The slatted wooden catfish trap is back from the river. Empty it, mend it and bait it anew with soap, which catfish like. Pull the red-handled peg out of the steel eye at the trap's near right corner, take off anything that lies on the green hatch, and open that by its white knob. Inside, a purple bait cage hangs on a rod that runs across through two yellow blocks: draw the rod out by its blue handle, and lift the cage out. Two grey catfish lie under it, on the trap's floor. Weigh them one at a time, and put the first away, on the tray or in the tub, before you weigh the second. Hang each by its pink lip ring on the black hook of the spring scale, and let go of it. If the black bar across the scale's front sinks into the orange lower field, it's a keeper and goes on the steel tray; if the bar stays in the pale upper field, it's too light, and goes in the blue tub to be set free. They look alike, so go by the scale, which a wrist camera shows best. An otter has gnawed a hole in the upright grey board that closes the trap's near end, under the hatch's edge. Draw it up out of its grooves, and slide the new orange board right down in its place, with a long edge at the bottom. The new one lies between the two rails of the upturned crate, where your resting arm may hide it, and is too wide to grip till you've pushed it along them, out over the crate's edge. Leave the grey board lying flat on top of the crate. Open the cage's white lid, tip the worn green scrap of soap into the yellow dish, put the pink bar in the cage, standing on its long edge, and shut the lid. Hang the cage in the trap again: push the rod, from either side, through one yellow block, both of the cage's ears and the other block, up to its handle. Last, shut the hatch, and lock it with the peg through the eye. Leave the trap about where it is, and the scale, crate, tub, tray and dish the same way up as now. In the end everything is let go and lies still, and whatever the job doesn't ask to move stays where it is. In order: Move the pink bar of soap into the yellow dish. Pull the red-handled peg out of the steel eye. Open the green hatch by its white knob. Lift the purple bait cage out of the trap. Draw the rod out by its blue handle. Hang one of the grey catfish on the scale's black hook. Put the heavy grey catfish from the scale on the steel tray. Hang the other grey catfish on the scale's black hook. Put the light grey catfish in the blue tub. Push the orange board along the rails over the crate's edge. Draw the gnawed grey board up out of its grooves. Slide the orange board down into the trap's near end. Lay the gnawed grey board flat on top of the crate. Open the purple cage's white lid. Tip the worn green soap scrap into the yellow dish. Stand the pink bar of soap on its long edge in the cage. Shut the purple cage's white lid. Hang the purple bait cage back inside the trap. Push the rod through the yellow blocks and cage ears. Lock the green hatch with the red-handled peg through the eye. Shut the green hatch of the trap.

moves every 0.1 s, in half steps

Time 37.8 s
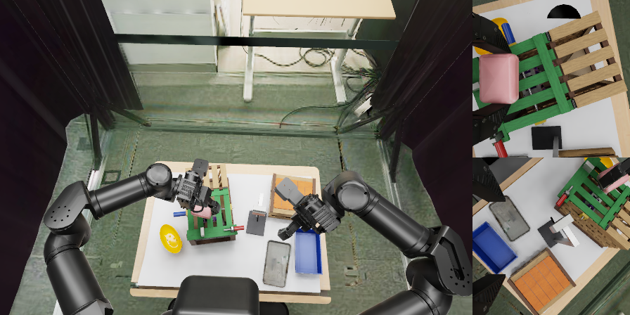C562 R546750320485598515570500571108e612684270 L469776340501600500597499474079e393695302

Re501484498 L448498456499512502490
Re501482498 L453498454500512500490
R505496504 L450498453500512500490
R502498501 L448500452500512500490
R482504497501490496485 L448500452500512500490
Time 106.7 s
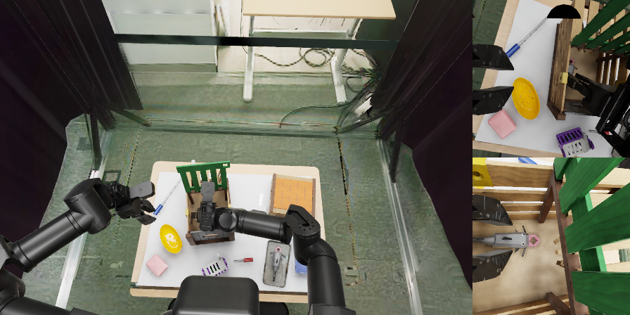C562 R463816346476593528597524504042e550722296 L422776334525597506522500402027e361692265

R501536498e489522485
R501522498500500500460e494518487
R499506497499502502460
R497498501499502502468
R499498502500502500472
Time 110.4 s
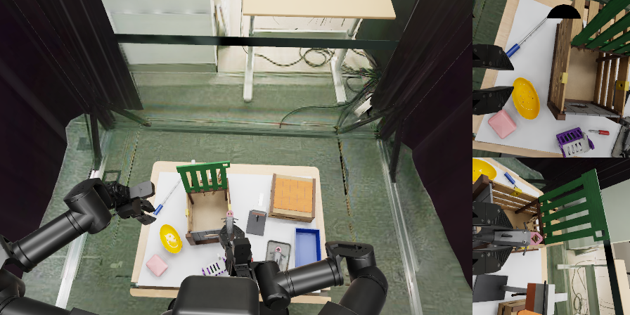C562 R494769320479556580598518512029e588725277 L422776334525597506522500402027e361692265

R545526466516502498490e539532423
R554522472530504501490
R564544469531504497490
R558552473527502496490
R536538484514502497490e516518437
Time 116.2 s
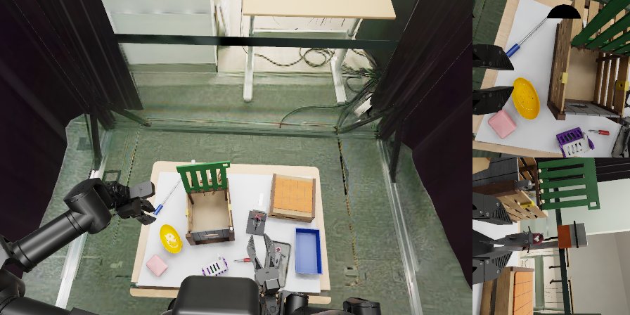C562 R521793320484510598598509515045e591742242 L422776334525597506522500402027e361692265

R500502489
R500502494
R500502496
R500502496
R500502496
R500502496
hold
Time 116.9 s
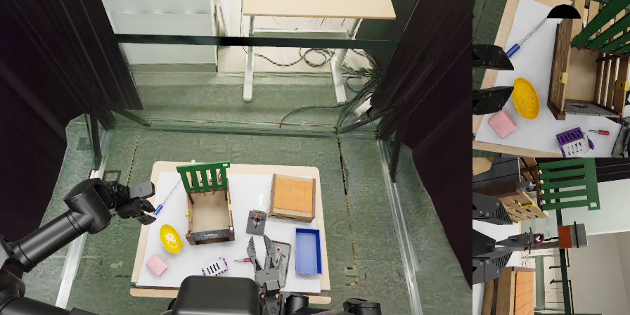C562 R521793319484510598598509515045e592741241 L422776334525597506522500402027e361692265

hold
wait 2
R499506525495510492500
R497512552491520484500
R491500563494516489500
R494498555497512492500
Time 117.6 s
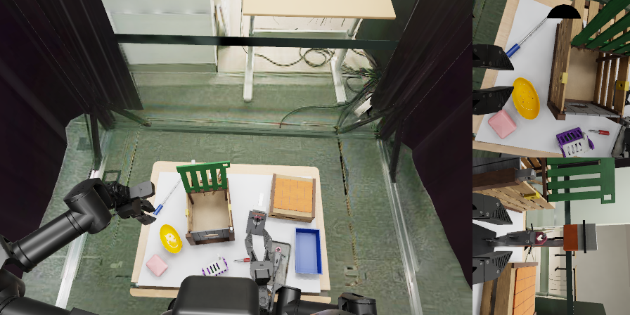C562 R520795325494517598600502505045e589743244 L422776334525597506522500402027e361692265

R498500544500506496500e485508505
R498500538e487508499
R505506532
R502506533
R500502523500502500460
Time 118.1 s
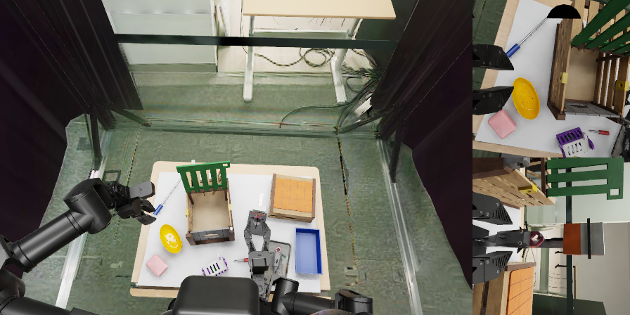C562 R520797334497518598600500503045e586744246 L422776334525597506522500402027e361692265

R502498511500502500460
R500498504500500500465
R500498504500500500471
R500498504500500500471
R500498504500500500471
R500486496487500501490
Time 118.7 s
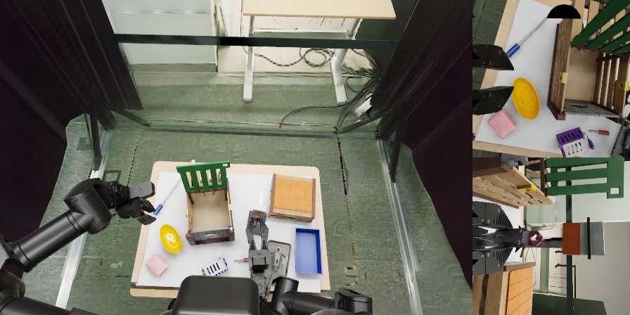C562 R520796335498520598600500502029e587744246 L422776334525597506522500402027e361692265

R498472489473500504490
R495462481478500507490
R492466476485500505490
R491478467486500503490
R491478467490498503490
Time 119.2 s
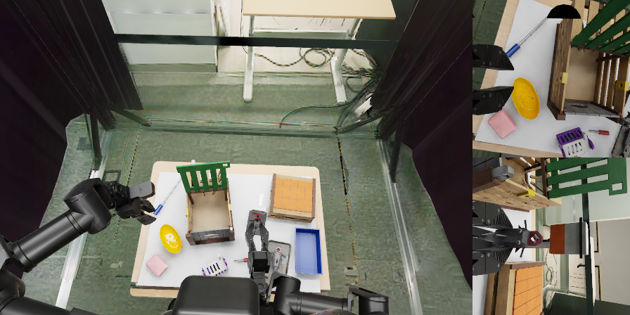C562 R519790328497537593600504502029e595738246 L422776334525597506522500402027e361692265

R490480464490498503490e514492480
R493484463489500502490e511494476
R497486473490502503490
R498488482493500502490
R497488486493500502490
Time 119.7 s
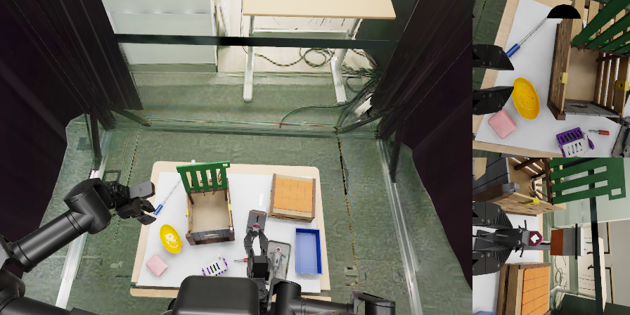C562 R517787320496544590600505502029e598736243 L422776334525597506522500402027e361692265

R497490486495500502490
R496490488495500502490e502500484
R499494487e503502482
R498494489496500500490
R498494489496500500490
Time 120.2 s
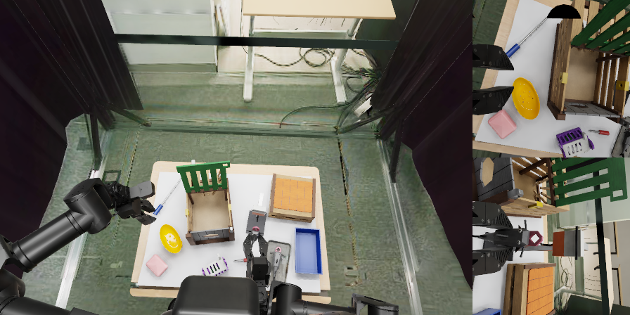C562 R516785316495548587600506502029e599736241 L422776334525597506522500402027e361692265

R498492495
hold
hold
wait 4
R527502496483500500490
R556504489468502500490
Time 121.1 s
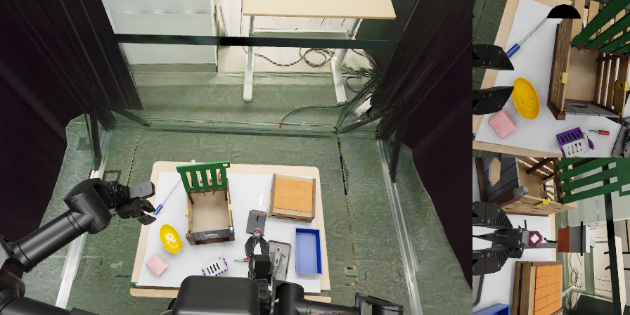C562 R520786314496558582600507500029e602732241 L422776334525597506522500402027e361692265

R568492496468502498490
R566492496468500498490
R565492497468500498490
R567494498467500498490
R566498500468500498490
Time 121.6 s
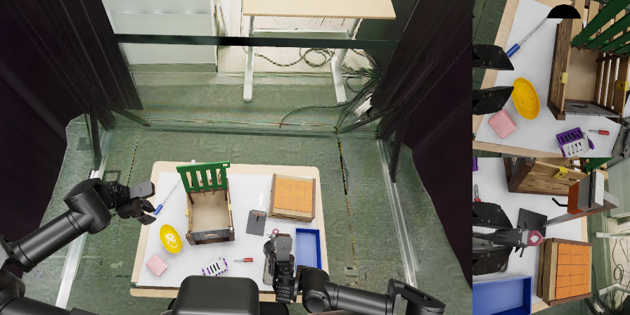C562 R536788310496582557600506498030e614713244 L422776334525597506522500402027e361692265

R567500504468500498490
R565508504467502498490
R567512511469502497490
R564520512469502497490
R564526512469502497490
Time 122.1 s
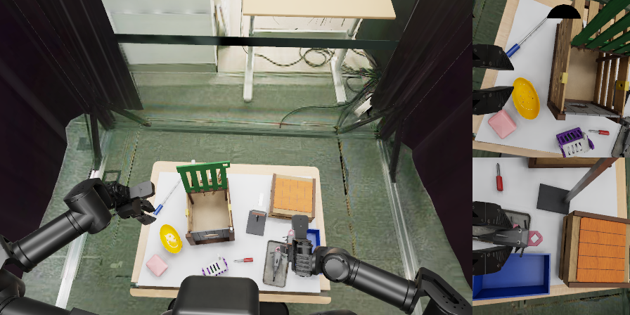C562 R552793307497596527600504496030e618701247 L422776334525597506522500402027e361692265

R560530510468502498490
R558532510467502498490
R558532512467502498490e481534531
R556534511466502500490e475540537
R551542507468504500490
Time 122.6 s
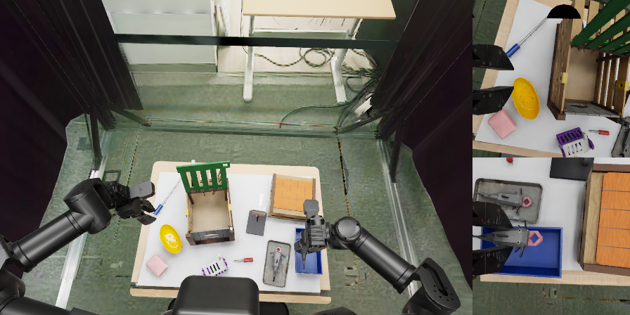C562 R565801307498600497600501496030e615706254 L422776334525597506522500402027e361692265

R549546506470504499490
R529552503481502499490
R511552504494502498490
R501546498
R501538496
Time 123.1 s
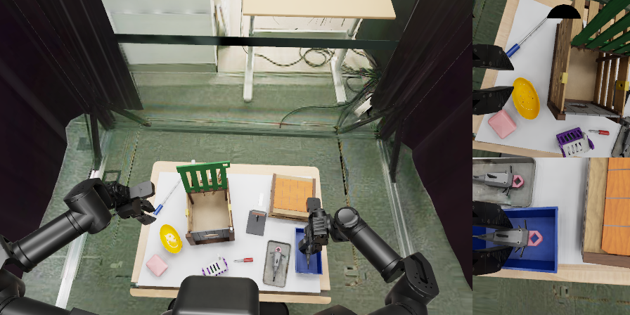C562 R571814308499599484600500494030e609713261 L422776334525597506522500402027e361692265

R501530496
R501522496497500501490
R501520496
R501518498
R500516500
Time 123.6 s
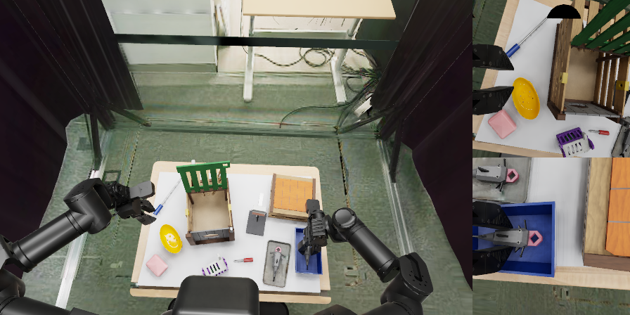C562 R572818308499599483600500494030e607716262 L422776334525597506522500402027e361692265

R501518498
R501518496
R500514496
R500508496498500499514
R500506496498500499507
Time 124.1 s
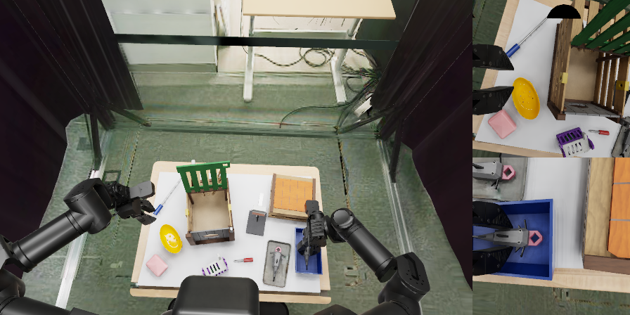C562 R572821308499599483600500494033e607717262 L422776334525597506522500402027e361692266

R499504497500500500505
hold
hold
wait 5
R500470500 L512500496
R500440500 L526500493
